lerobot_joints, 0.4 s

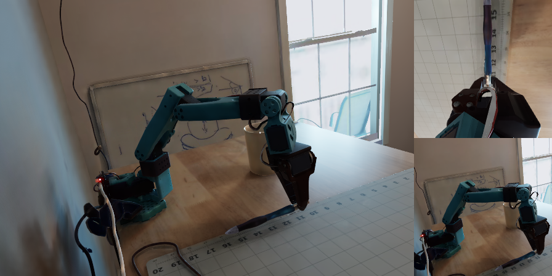R joints 48 39 -39 81 -44, 187 -217 40, 10 -12 -99, 10 99 -11, 9. Camera -61 -523 274, 34 89 -29, 91 -39 -14
{"j1.pos": 48.3, "j2.pos": 39.5, "j3.pos": -39.2, "j4.pos": 80.7, "j5.pos": -44.2, "grip.pos": 8}

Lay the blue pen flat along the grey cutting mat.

{"j1.pos": 49.3, "j2.pos": 46.1, "j3.pos": -44.5, "j4.pos": 82.2, "j5.pos": -42.1, "grip.pos": 0}
